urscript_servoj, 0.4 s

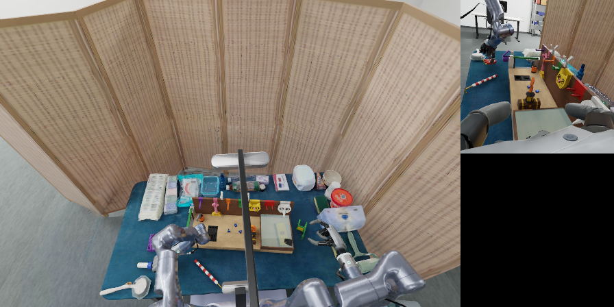R joints 15 -49 -15 -111 -85 89 48, 301 -341 282, 37 91 -18, 93 -35 16, 62, tips -15 88 131, -23 143 135, -28 81 85, -45 82 78, -63 85 73. L joints -78 -93 -5 -64 -93 92 35, 267 355 44, 6 -5 -100, -19 98 -6, 63, tips -2 82 133, 13 139 149, 16 84 79, 34 90 74, 51 88 66. Camera -105 22 1252, 69 -2 -73, -5 -100 -2
servoj([0.2676, -0.8496, -0.2608, -1.9454, -1.4888, 1.5526, 0.8339]) # right
rq_move(104) # right
set_thumb([-0.015, 0.088, 0.131]) # right
set_index([-0.023, 0.143, 0.135]) # right
set_middle([-0.028, 0.081, 0.085]) # right
set_ring([-0.045, 0.082, 0.078]) # right
set_little([-0.063, 0.085, 0.073]) # right
servoj([-1.3592, -1.6266, -0.0872, -1.1163, -1.6318, 1.6016, 0.6162]) # left
rq_move(98) # left
set_thumb([-0.002, 0.082, 0.133]) # left
set_index([0.013, 0.139, 0.149]) # left
set_middle([0.016, 0.084, 0.079]) # left
set_ring([0.034, 0.090, 0.074]) # left
set_little([0.051, 0.088, 0.066]) # left

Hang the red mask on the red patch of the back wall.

servoj([0.3068, -0.8866, -0.2842, -2.0320, -1.4917, 1.4701, 0.8729]) # right
rq_move(89) # right
set_thumb([-0.015, 0.089, 0.131]) # right
servoj([-1.3246, -1.4743, -0.1276, -1.3568, -1.5727, 1.4845, 0.5654]) # left
rq_move(208) # left
